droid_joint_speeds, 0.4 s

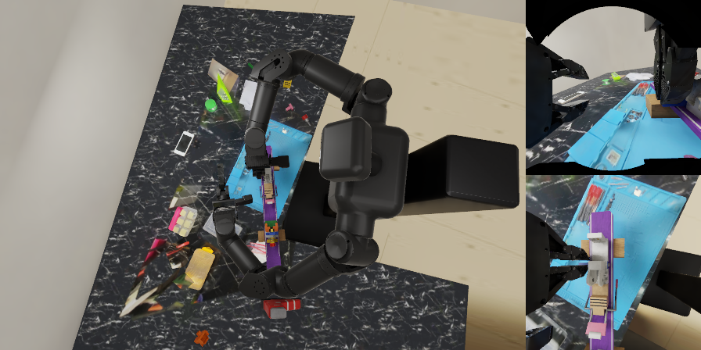R joints 94 -154 -66 -105 25 -19 64, 313 -15 70, 1 -1 -100, -28 96 -1, 12. L joints 135 141 110 -73 -57 -28 12, 490 2 90, 35 -87 -34, -1 36 -93, 54. Camera 245 211 1259, 4 -19 -98, -98 -21 0

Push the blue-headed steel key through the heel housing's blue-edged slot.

[0.00, 0.00, 0.00, 0.00, 0.01, 0.01, 0.00, 0.94, 0.00, 0.00, 0.00, 0.00, 0.00, 0.00, 0.00, 0.50]
